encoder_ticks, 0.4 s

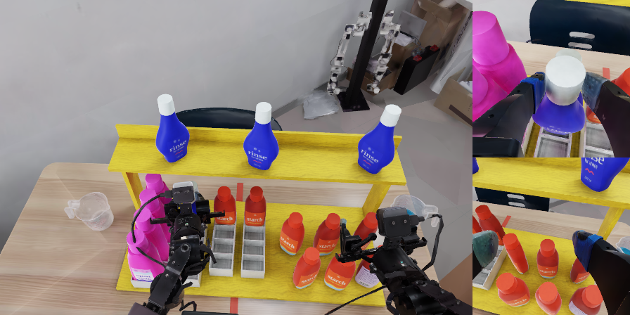R joints 30 106 -69 126 88 -11 31, 303 -248 325, 93 22 -30, 23 -97 0, 67. L joints -16 -5 22 91 -3 31 28, 417 121 216, 93 16 -33, 17 -99 1, 32. Camera -79 -25 940, 65 4 -76, 5 -100 0
2386,3258,1265,3487,3045,1928,2405,67,1867,1989,2301,3078,2012,2405,2363,32

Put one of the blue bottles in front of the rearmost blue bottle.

2386,3258,1265,3487,3045,1928,2405,68,1877,1996,2296,3037,1992,2395,2317,0
